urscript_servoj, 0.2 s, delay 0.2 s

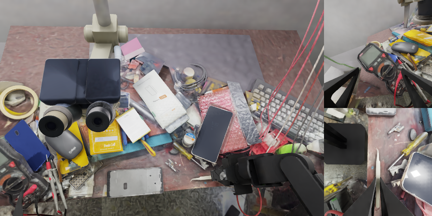R joints -34 50 46 -72 -9 72 12, 378 -315 19, 1 44 -90, 100 0 1, 8. L joints -15 -13 -3 115 -7 -1 -29, 378 236 124, 94 1 -33, -11 -94 -33, 99. Camera 353 -79 634, 38 -13 -91, -9 -99 11
servoj([-0.5905, 0.8653, 0.8017, -1.2496, -0.1559, 1.2524, 0.2037]) # right
rq_move(234) # right
servoj([-0.2681, -0.2286, -0.0454, 2.0132, -0.1223, -0.0231, -0.5125]) # left
rq_move(2) # left

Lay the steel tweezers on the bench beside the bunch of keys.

servoj([-0.5906, 0.8653, 0.8101, -1.2367, -0.1581, 1.2524, 0.2009]) # right
rq_move(255) # right
